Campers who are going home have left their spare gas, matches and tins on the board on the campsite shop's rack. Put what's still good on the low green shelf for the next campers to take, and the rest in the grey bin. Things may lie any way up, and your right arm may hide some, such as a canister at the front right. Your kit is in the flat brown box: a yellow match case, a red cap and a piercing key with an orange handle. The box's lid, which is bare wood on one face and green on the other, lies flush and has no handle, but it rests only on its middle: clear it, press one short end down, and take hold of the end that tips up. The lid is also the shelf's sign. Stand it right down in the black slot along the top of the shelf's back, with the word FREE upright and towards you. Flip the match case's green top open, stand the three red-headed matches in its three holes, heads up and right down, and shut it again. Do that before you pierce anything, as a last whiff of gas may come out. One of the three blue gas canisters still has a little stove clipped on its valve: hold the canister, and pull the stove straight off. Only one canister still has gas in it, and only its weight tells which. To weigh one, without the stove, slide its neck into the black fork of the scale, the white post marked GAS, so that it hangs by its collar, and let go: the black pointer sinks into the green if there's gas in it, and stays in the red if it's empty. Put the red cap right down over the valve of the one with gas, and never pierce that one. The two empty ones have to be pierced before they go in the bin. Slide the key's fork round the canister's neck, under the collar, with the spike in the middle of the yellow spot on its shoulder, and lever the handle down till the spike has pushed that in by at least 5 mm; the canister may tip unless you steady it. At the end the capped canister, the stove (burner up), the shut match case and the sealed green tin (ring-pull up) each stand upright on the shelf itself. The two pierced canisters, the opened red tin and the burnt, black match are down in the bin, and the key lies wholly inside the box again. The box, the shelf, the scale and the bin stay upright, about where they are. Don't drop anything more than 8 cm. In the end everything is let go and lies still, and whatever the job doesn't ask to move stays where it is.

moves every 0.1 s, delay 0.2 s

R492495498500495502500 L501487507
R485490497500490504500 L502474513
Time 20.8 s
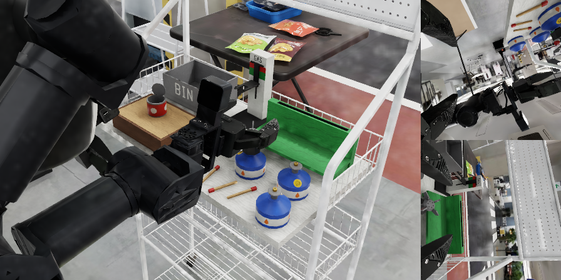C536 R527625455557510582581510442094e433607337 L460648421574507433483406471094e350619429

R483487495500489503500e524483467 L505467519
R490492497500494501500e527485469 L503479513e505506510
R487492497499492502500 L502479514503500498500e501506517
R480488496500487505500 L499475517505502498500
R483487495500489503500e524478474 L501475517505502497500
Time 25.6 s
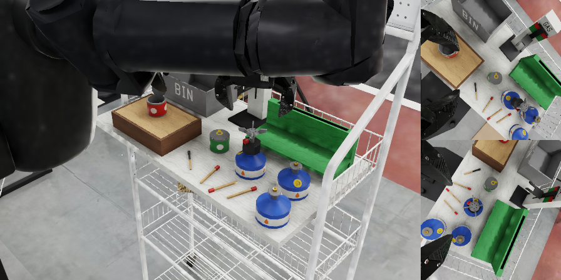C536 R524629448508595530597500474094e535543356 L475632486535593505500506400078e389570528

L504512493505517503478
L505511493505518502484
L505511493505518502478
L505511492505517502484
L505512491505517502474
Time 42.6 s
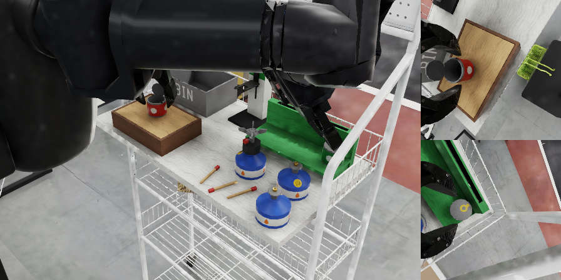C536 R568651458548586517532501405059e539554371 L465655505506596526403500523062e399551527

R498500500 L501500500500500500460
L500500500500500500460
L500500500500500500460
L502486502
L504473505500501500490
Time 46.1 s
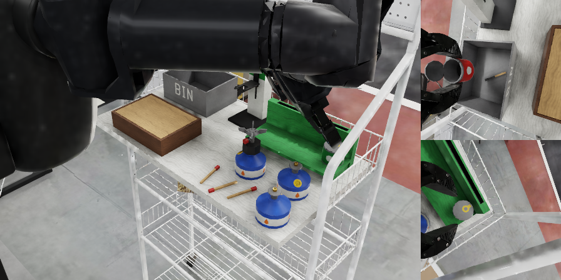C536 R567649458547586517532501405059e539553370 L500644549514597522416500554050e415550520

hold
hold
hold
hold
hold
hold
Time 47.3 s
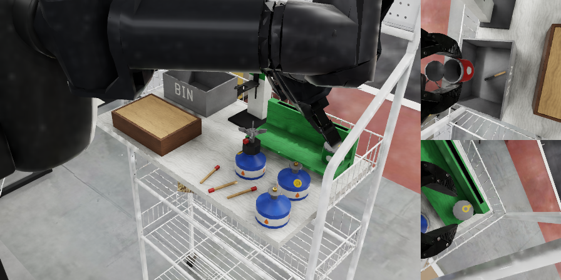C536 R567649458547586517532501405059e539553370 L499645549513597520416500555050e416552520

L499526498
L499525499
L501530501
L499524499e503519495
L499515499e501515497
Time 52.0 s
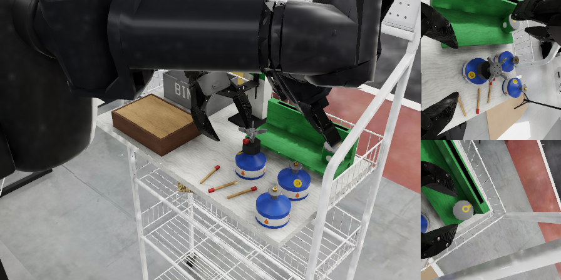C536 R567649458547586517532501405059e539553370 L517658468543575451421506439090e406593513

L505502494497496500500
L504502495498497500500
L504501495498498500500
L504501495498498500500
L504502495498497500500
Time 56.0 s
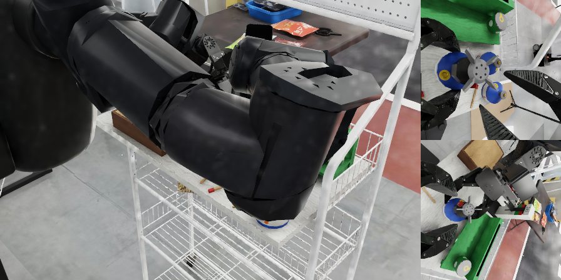C536 R523632452508571570599501488059e517561327 L525656455548571448427500432072e413596507

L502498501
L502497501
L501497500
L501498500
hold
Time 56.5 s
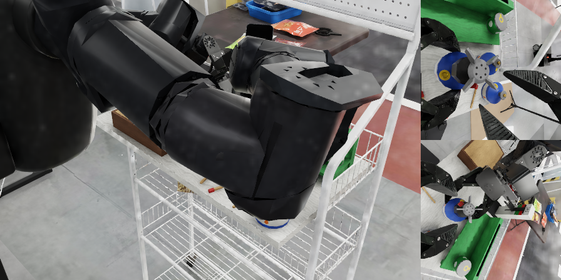C536 R523632452508571570599501488059e517561327 L526656456548571449427500432072e413595508

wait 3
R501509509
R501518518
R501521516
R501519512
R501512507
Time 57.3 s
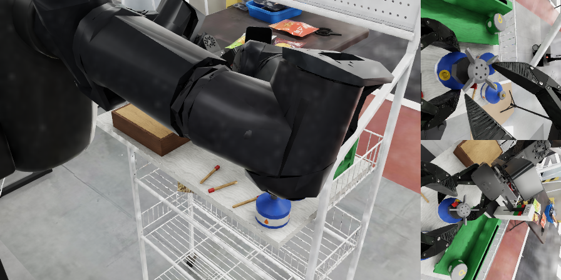C536 R523636458507570571599501489059e522559332 L526655456548571448427500432072e413595508

R501508503
R501504501501500500485
R500503500501500500485
R499503498500500500460
R500502499499500500460
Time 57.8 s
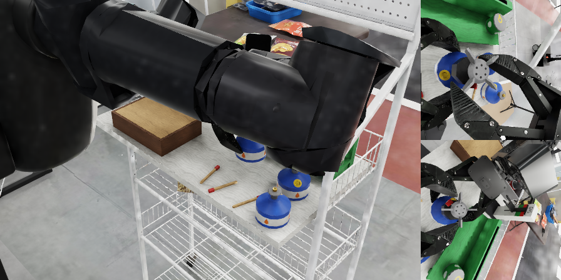C536 R523640461507570571599501489053e527557338 L526655456548571448427500432072e413595508

R500501499499500500461
R500501499500500500462
R500501499500501500462
R499498499 L500501500
R499495499 L500502500
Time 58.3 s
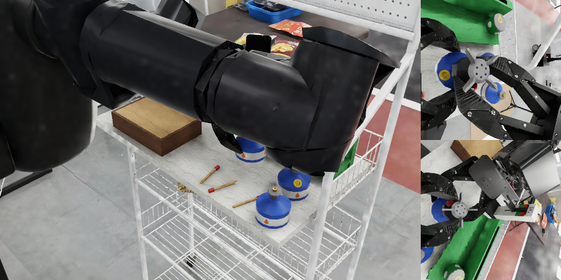C536 R524640461508570571599501489040e527558338 L526655456548571448427500432072e413595508

R500493500 L500503500
R500491501 L500505501e501496502
R499489502 L499507502e500496502
R499487503 L498509505
R498483505 L497512506
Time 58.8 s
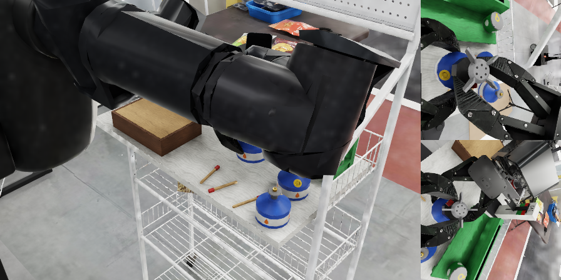C536 R524639459508571570599501488040e526558337 L526654454549569447426500433072e413594508

R498482504 L497513506
R500490502 L488506511500494500490
R500495502 L478502520500488500490
R499497501 L478501518500489501490
R500497501 L480498515499490500490
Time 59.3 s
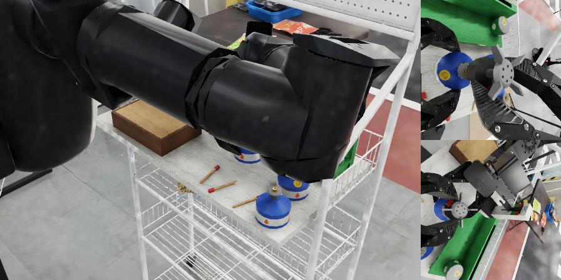C536 R523634460508570571599501488040e525558336 L524658459552570452431501427072e409595509

R501498502 L477497519499487500490
R500498502 L478500519500489501490
R513506503500504500490 L484498514499491500490
R526514504500507500490 L486498517499490500490
R532520503499509500490 L485501521500489501490
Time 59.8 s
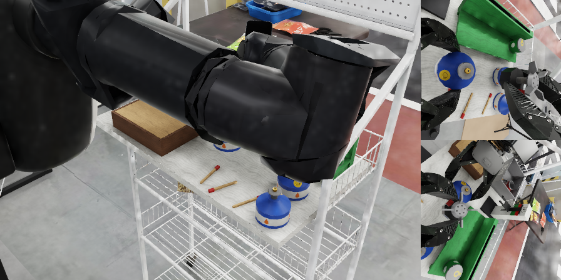C536 R524633461509570571599501487040e525557336 L513657470561571464448501415072e394600512

R532522502499510500490 L492500521500488500490
R531521502499510500490 L498498521499488500490e490512491
R531522501499509500490 L500499522499489501490
R531522502500509500490 L505498524499488500490
R530523501499509500490 L509499524499488500490
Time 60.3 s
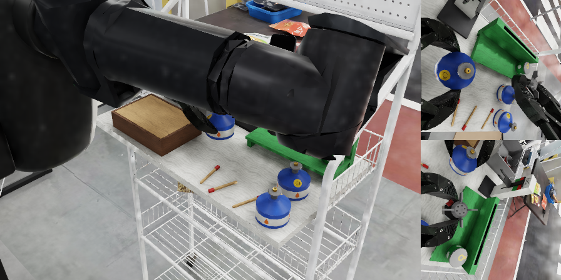C536 R539642464520570569596501472040e530556343 L509656482567571478467501406072e387604511

R525521501499508500490 L508500521499490500490
R516513500499505500490 L505500512500494500490
R510514499499503500490 L504501511500494501490
R508516500 L504501511499494501490
R506517498499502500490 L505501512499494500490
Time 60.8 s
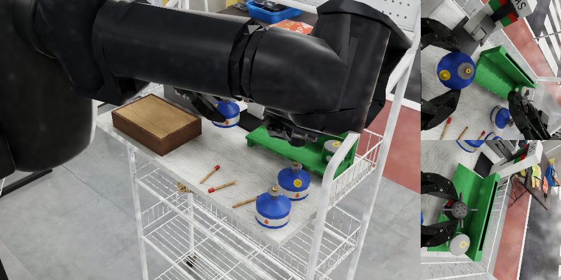C536 R551650465528570566592500460040e534556351 L513655493570570490484501401072e388607508

R505513498 L503502510500495500490
R504510500 L502502506500497501490
R504509500500501500490 L502501505499497501490
R503509499 L502500506500497500490
R503509499500502500490 L502500506500497500490
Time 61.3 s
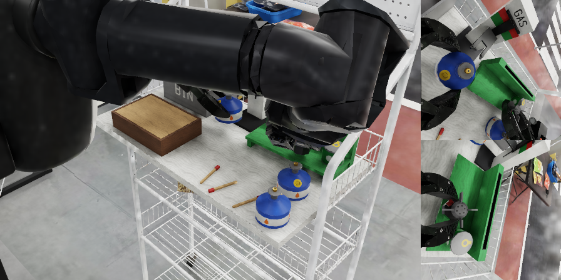C536 R554656466530570565591500458040e535557355 L515654498570571495493501400072e390608506

R503509499 L502502504499497500490
R502507499 L501502503
R502504499 L500502501
hold
hold
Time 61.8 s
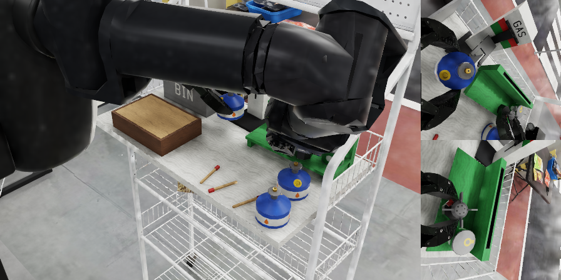C536 R555659465532570564590500456040e536558357 L516654501571570498497501400072e391608505

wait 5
R499502499497500502490 L507501506500499501490
R499504498494500504490 L514501512
R500501500496500502514 L517499516500499501490
R501501500498500500510 L517499516
R496492491499500500508 L514501513
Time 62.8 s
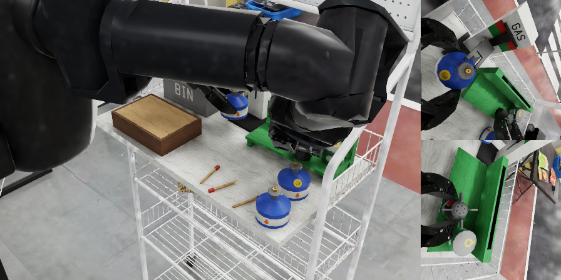C536 R555660465529574561590501456040e536557357 L519655504570571498498499400072e394607506

R493483485 L509503510
R494484489 L505503506
R494486493 L502502503
R495487492 L501502501
R496487493 L500503500
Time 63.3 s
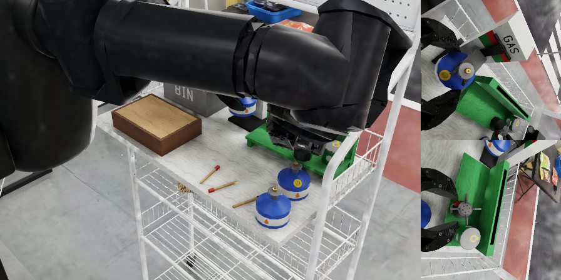C536 R553656460529575560590501455048e534556351 L525656508570571498499499400072e399605507

R496489495 L500502500
R497491496 L500502500
R498494498 L499502500
R499494498 L499502500500500500518
R498493497 L499501501500500500518
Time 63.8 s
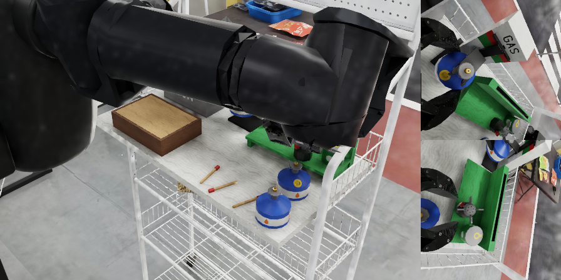C536 R551651457529575560590501455048e531557345 L525656509570571499499499400072e399605507

R498493496 L499502500500500501516
R498493497 L499502500500500501508
R499495499
R500497500 Le499496504
R501498500 Le499496504
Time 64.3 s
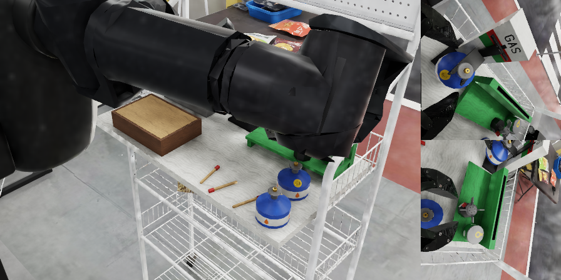C536 R550649455529575560590501455048e529557342 L525657508570572498499499400089e399605507

L500500502
R500498501
hold
hold
hold
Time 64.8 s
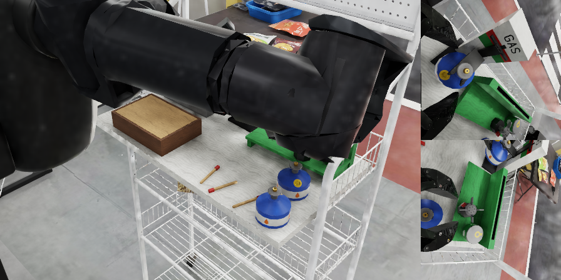C536 R550649455529575560590501456048e529557342 L525657509570572498499499400089e399604507

hold
hold
R485500500499496500489 L492493501
R470501500498492500489 L485485501
R462501500498490500492 L483482501
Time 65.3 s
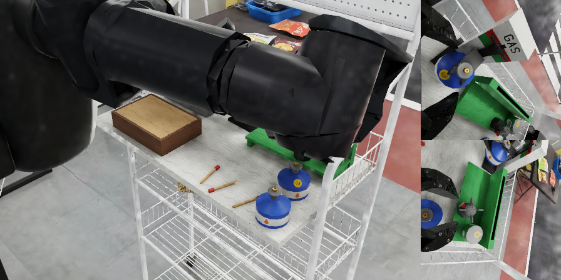C536 R549648455529575560590500456047e529557342 L524656508570572498498499400089e399604508

R475501500498494500500 L489489499
R475501500498494501488 L487490500501501499500
R468501501498491501488 L481489500
R462501501498490501491 L478486502501502499500
R475501500498493500500 L486491500
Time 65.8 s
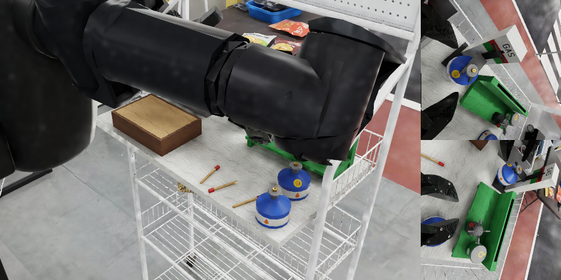C536 R535649455521577560595499469034e529557341 L517649509570571499498500400089e392603510

R475501501498493500488 L481494501503503498488
R468501502498492500488 L471494501505505497488
R461501502497490501491 L466494505507505497490
R474502500498493501500 L479496501504504499495
R478502504498494501483 L478497500504505498487
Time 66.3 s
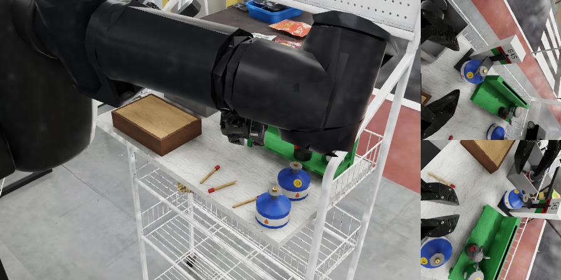C536 R519649456512579560599498483019e531556345 L505644511573568499493507400080e379601514

R472503509497493500484 L470495502506506496488
R466502512497491500490 L462497505508506497491
R477502507499494501500 L475499500505505498500
R479502511499494501500 L476499501505505498487
R474503517498493501500 L469496502506506496488
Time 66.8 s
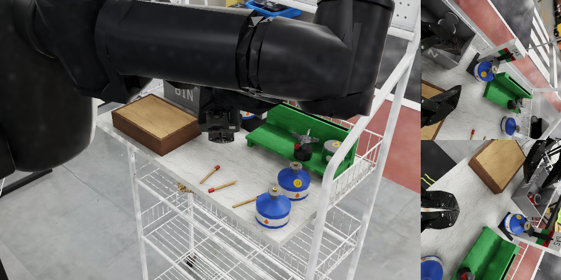C536 R506649459504581558600498496000e535554356 L492641513577564499484518403067e359593516

R472501522498492500500 L462497504507507497491
R483502514498495500500 L474500501505505499500
R482502515498495500500 L475499502505504498487e473482493
R477503519498493500500 L469496502506506496488e466471491
R472501523498492501500 L463498505507506497491
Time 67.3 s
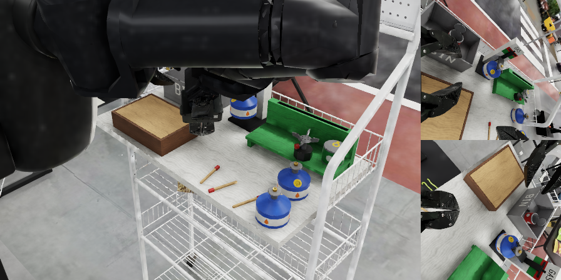C536 R494650467497583555600498508000e539551372 L478638515580560498476529407054e342582515

R483502514498495501500 L475500502505504499500
R483502515499495500500 L474500502505505499479
R478504518498494500500 L469495502506507496480
R474503521498493501500 L462500506507506497485
R484503514498496501500 L473503503504504499494
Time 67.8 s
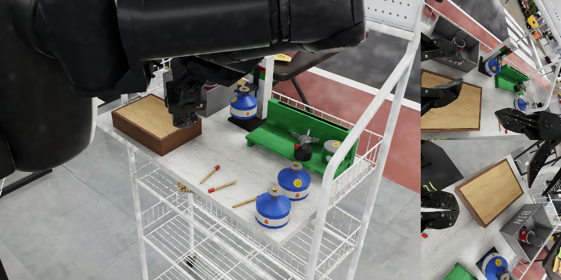C536 R483650476490585552598499520000e539550389 L464634516584554496469542414034e329566511

R488508510499496500500e494499523 L473503503505505499500
R486514511499496500500 L468498504508508496500
R488513510498497500500 L469502506508506497500
R494515505 L477506504509507496500
R498518502 L483506500511511494500
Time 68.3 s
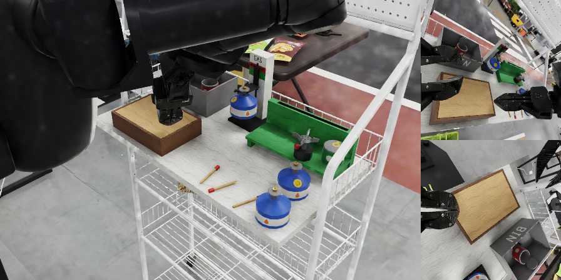C536 R474654483486586549596500528000e536550403 L449632518587548493463554424024e325550508

R498516499 L488510502512511494500
R498510499 L494511501513511493500
R499505499 L497511500513511493500
R499503499 L498511500513511493500
R499502499 L499509501513512492500
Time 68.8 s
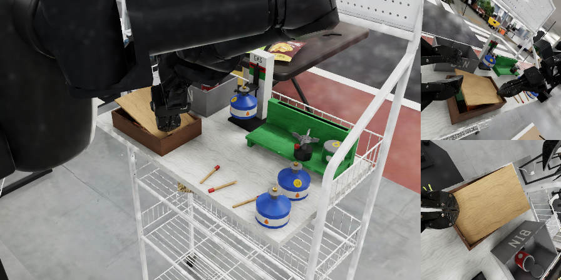C536 R473659484485586548596500529000e535553407 L443635518590540485458574447024e325554509

R499502499 L499509502513512492500
R499502499 L499509504513511493500
R499502499 L499508503513511493500
L499507502514511492500
L499508502514512492500
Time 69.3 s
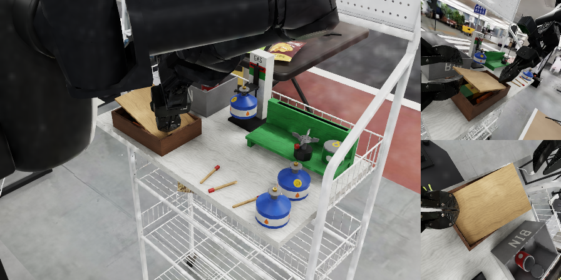C536 R473659484485586548596500529000e535553407 L441640518591533473460589476024e328566510

L499508502513511493500
L501506503511510493500
L500504501508507495500
L501504502508506495500
L500506501510509494500
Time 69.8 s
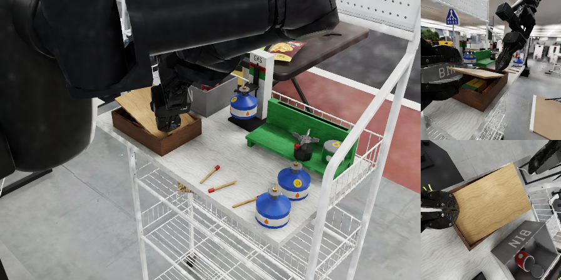C536 R473659484485586548596500529000e535553407 L440644518588529462470595503024e332574511

L501504501507506496500
L501502502504503497500
L500502500504504497500
L501502500503502499500
hold
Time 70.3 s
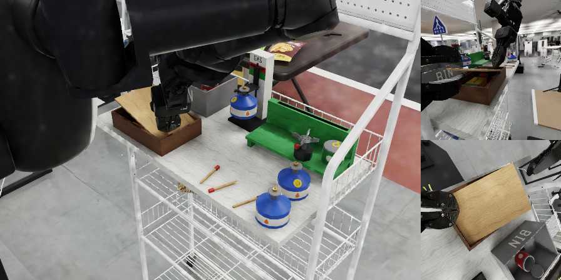C536 R473659484485586548596500529000e535553407 L439646518586527456478596518024e335578512

hold
hold
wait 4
L513503494
L526507488
L529505485500501499500
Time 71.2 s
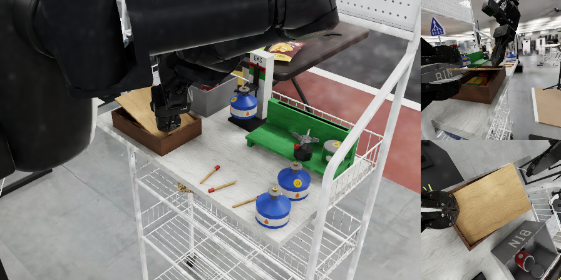C536 R473659484485586548596500529000e535553407 L441647518585528456479596520024e335579512

L524504487
L515502493
L508501495
L504500499500500500485
L503500499500500500485
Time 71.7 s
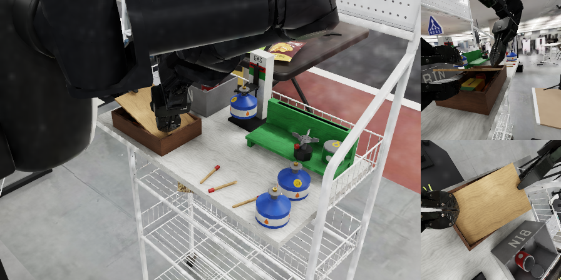C536 R473659484485586548596500529000e535553407 L451650513585528456479596520024e339584512

L502499499500501500479
L501499499500501500486
L501500500500500500494
L500500501
hold
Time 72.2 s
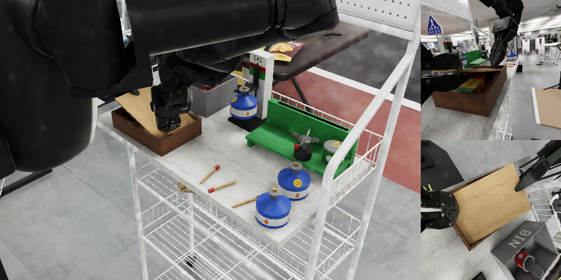C536 R473659484485586548596500529000e535552407 L452650512585528456479596520005e340585512

hold
R502490497
R504478495
R512471490
R517473485
R513483487
R508488491 L500487500499500501496
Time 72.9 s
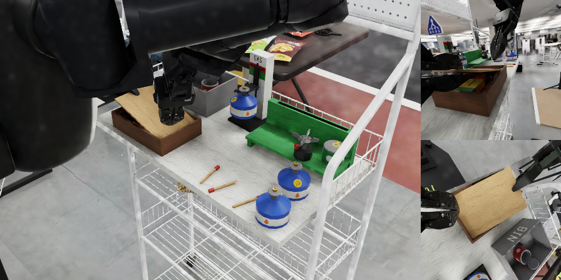C536 R476651481485587548596501529000e536548401 L452650512585528456479596520005e339584512

R508489490 L500474500499500503496
R498485484 L501471500498499505496
R483483479 L502476499496499507496
R476484477 L501481497496500507496
R477483478 L507480498495499509496
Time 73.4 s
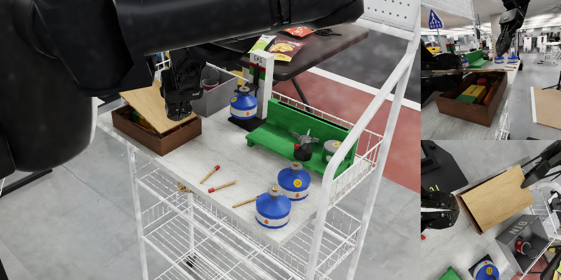C536 R479644474486587548596500528000e538543391 L452642513584533456472594517005e338580513

R477482478 L511479497493498513496
R483487485 L509482497495499508496
R488491490 L514481495495499509496
R491492491 L520480493492498515496
R494494494 L527470493491498514496
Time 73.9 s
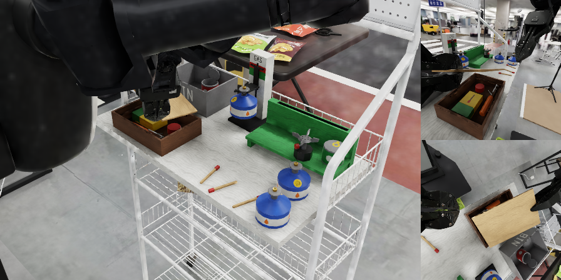C536 R469638463485587547596501529000e538541388 L455634513577545455453588507005e339577515

R498497499 L526473493492498514496
R500498501 L526473492492498514496
L526472491492499515496
L527472492492499515496
L527472493492498514496
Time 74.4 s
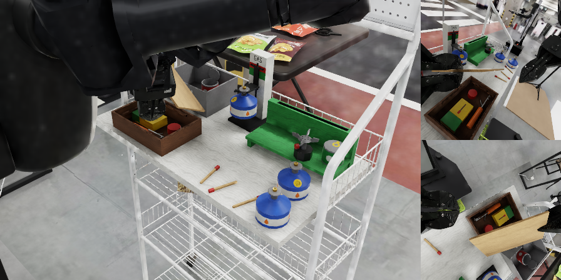C536 R467636461485587547596501529000e538541387 L467623511564559451429570491005e348578519

L526472493492498514496
L526472492492498515496e542502509
L525474494493498514496e543500508
L522476495494499511496
L517481497495499509496
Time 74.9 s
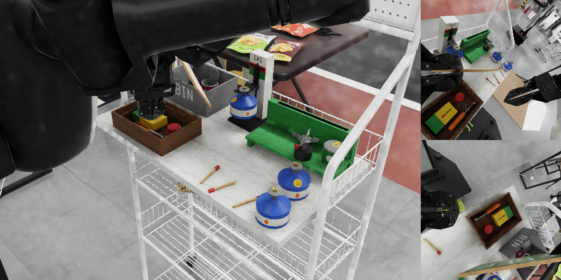C536 R467636461485587548596501529000e538541387 L480611508547568444412543479005e365578525

L514486497496499507496
L511489497497499506496
L509490497497499505496
L507491498497500505496
L506493499498500504496
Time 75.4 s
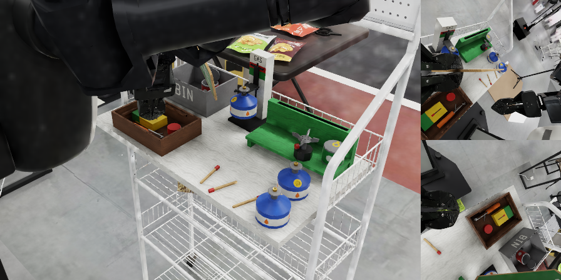C536 R467636461485587548596501529000e538541387 L487603507538569439408528473005e380576527

L505495499
L504495498499500502496
L505495498498500504496
Re501505498 L506494497498500503496e509489502
Re501505498 L504496498e504489502
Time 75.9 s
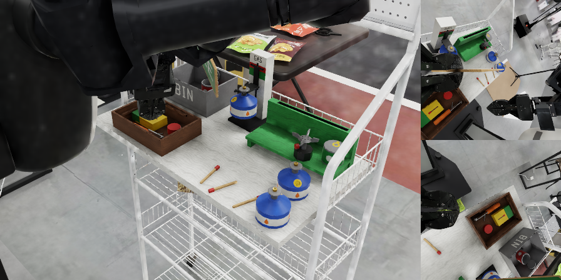C536 R467636461485587548596501529000e538541387 L490601507534570437406520472005e385574527

R499502499
hold
hold
hold
hold
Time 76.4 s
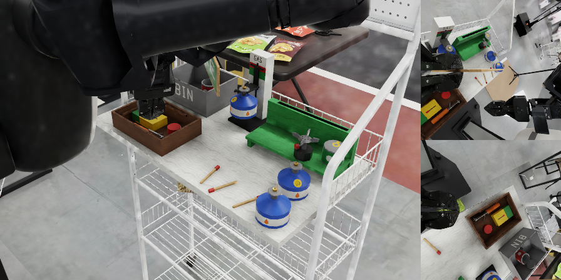C536 R467636461485587548596501529000e539542386 L491600506532570436406518472005e387571528

hold
hold
R505487497500498498514 L499507487498497499496
R509474493499496496510 L497515475497495498496
R511466494500495495508 L493522468496495498496
R507477497500496496500 L495515478497497499496
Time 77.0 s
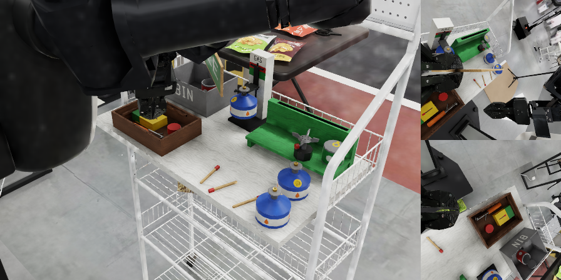C536 R468633460486588546595499530005e538540385 L491601503536568436407520468005e385572528

R507478497500497496517 L494514478497497499496
R508473493499496496517 L496516473496495497496
R511467495500496495513 L493522467495495498496
R508478497500497496505 L495515478497497499496
R508477498500497496500 L495513478497497498496
